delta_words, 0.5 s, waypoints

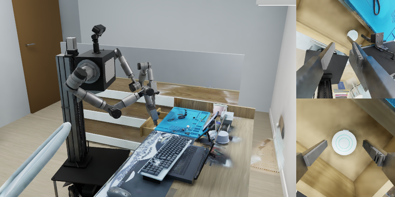R 60 856 1748, 27 96 8, 27 0 -96, 67. L 45 731 1850, 12 94 -33, 18 -35 -92, 32. Base. Camera 809, 0 34 94, 100 0 0

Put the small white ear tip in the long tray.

R right 1 up 31 open 1 L right 6 down 7 near 6 tipaway 8 cw 1 tipleft 1 close 1 B500500500
